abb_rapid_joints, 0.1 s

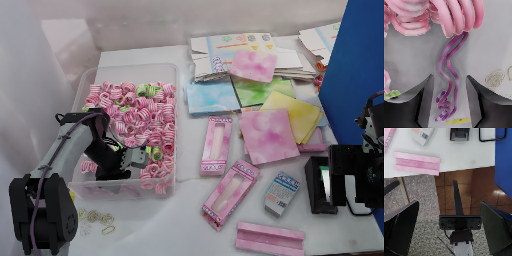R joints 13 86 110 -87 6 12, 274 -258 303, 47 0 -88, -2 -100 -1, 87. L joints 2 136 119 -80 22 88, 433 292 42, -10 -38 -92, -99 -6 13, 46. Camera 6 -7 855, 61 9 -79, 5 -100 -7
T_ROB_R: MoveAbsJ [12.8,85.8,110.4,-87.3,5.9,12.5], vmax, fine, tool0;
T_ROB_R: g_MoveTo 87.0;
T_ROB_L: MoveAbsJ [1.7,136.1,119.0,-79.6,21.9,87.9], vmax, fine, tool0;
T_ROB_L: g_MoveTo 46.2;

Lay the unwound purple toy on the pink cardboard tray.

T_ROB_L: MoveAbsJ [1.3,135.2,116.8,-77.8,22.0,87.4], vmax, fine, tool0;
T_ROB_L: g_MoveTo 46.4;
